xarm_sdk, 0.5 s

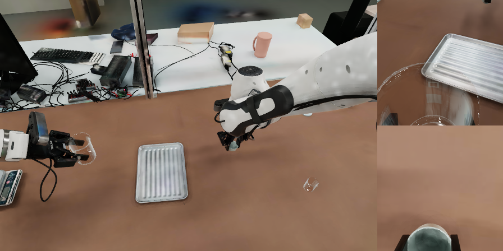R 540 -284 61, 1 0 -100, 12 -99 0, 43. L 549 249 160, 23 -75 -62, -96 -29 0, 64. Camera 0 0 810, 67 -13 -73, -20 -98 0
right.set_servo_cartesian([539.6, -283.6, 61.1, -179.9, -0.4, 6.7])
right.set_gripper_position(418)
left.set_servo_cartesian([549.0, 249.5, 159.8, -179.9, -52.0, -73.1])
left.set_gripper_position(621)

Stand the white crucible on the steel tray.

right.set_servo_cartesian([521.9, -210.9, 59.4, -180.1, -0.2, 3.8])
right.set_gripper_position(29)
left.set_servo_cartesian([549.0, 249.4, 160.1, -179.9, -52.1, -73.2])
left.set_gripper_position(233)
